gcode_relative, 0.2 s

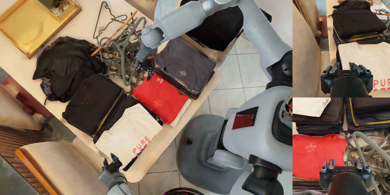R 532 -151 78, 3 35 -94, 96 -28 -7, 56. L 539 293 159, 45 -39 -80, -47 -87 16, 35. Camera 371 269 1335, 8 -25 -97, -94 -34 1

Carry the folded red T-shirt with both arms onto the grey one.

T1 G91 G1 X0.0 Y0.0 Z0.0 A0.0 B0.0 C0.0 S55.1
T2 G91 G1 X0.1 Y-0.5 Z3.1 A0.0 B0.0 C0.0 S35.1
